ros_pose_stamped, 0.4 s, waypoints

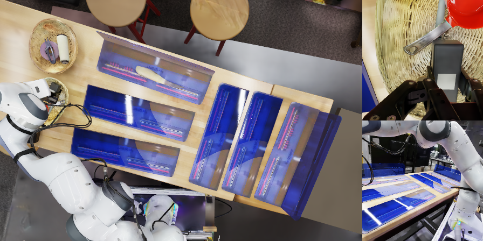R 602 448 48, 0 0 -100, 46 89 0, 35. Camera 650 -110 1101, -16 0 -99, 0 -100 0
pose: {position: {x: 0.6017, y: 0.4479, z: 0.0476}, orientation: {x: 0.238, y: 0.971, z: -0.001, w: 0.001}}
gripper: {position: 0.0353}

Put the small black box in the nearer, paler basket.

pose: {position: {x: 0.5998, y: 0.4480, z: 0.0634}, orientation: {x: 0.239, y: 0.971, z: -0.001, w: 0.002}}
gripper: {position: 0.0539}
